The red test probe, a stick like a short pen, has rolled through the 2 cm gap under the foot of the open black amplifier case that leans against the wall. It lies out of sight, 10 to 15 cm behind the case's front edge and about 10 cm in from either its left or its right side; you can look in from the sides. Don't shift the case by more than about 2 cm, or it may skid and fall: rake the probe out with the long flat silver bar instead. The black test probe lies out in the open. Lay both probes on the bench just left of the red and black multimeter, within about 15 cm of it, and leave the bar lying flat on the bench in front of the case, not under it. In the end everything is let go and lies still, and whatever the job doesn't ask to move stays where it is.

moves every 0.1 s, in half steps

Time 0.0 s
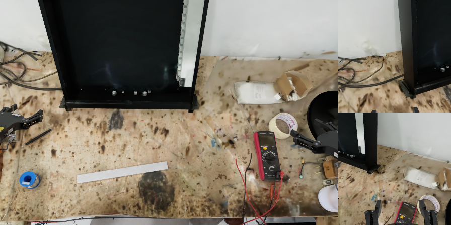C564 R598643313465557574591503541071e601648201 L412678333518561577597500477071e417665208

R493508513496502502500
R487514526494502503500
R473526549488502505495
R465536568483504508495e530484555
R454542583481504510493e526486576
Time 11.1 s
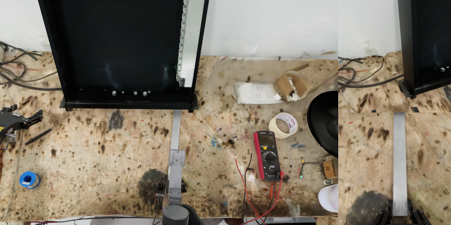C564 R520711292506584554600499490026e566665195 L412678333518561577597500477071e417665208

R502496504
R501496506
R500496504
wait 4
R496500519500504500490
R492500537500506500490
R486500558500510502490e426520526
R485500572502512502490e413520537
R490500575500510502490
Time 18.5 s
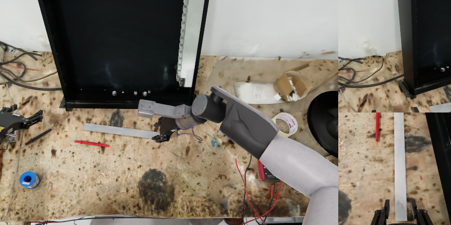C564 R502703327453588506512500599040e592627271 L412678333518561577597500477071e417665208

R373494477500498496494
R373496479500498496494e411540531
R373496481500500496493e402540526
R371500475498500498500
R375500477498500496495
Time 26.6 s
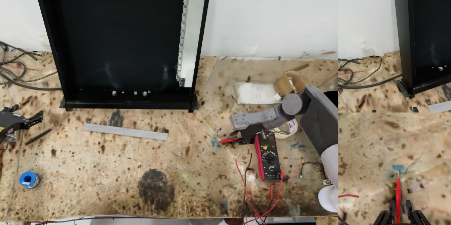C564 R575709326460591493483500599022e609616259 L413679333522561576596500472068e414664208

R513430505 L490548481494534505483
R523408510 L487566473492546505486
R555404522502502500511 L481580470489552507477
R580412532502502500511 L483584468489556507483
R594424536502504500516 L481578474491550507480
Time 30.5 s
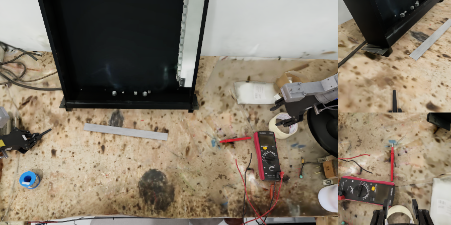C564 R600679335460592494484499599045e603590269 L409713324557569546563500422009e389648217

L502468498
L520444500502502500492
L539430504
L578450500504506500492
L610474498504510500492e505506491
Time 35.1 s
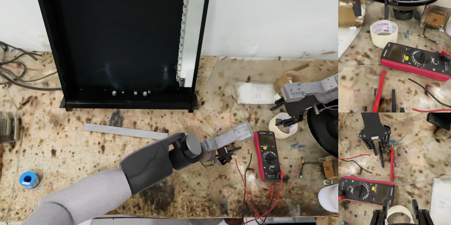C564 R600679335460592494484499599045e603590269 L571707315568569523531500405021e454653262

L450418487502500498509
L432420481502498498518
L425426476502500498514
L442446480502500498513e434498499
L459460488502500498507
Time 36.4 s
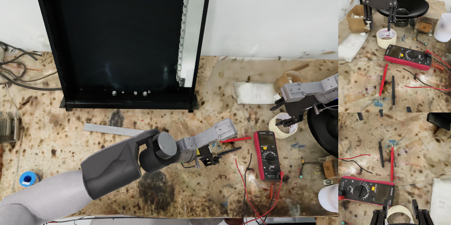C564 R600679335460592494484499599045e603590269 L554689309569569523532500405044e435654261

hold
hold
hold
hold
hold
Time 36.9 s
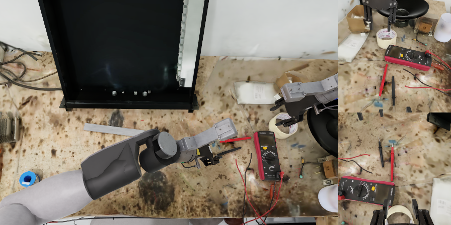C564 R600679335460592494484499599045e603590269 L554688309569568523532500405044e435654261

hold
hold
hold
hold
hold
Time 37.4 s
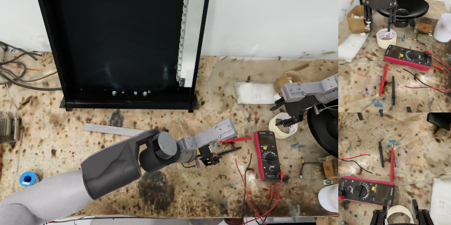C564 R600679335460592494484499599045e603590269 L554688309569569523532500405044e435654261

hold
hold
hold
hold
hold
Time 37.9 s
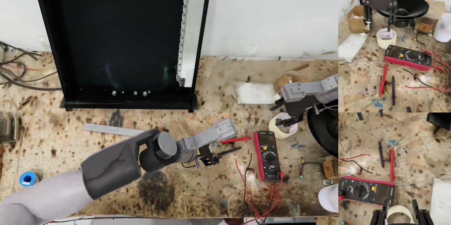C564 R600679335460592494484499599045e603590269 L554688309569568523532500405044e435654261

done
